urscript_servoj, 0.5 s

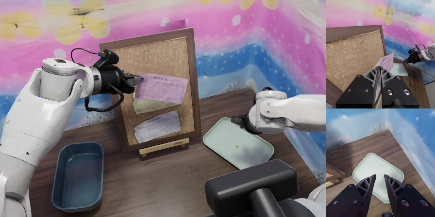R joints 31 -20 -45 -127 147 1 -68, 394 -282 151, 42 -20 -88, -42 -91 0, 24. L joints 7 -37 -20 -88 -76 43 -36, 528 62 354, 30 -83 -48, -88 -44 20, 0. Camera -53 163 926, 61 -19 -77, -29 -96 0
servoj([0.5361, -0.3556, -0.7834, -2.2096, 2.5732, 0.0204, -1.1934]) # right
rq_move(181) # right
servoj([0.1289, -0.6534, -0.3436, -1.5278, -1.3319, 0.7572, -0.6340]) # left
rq_move(254) # left

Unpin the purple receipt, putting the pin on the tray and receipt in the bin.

rq_move(180) # right
servoj([-0.3347, -0.4585, 0.1376, -1.6597, -1.3094, 0.8332, -0.8551]) # left
rq_move(255) # left
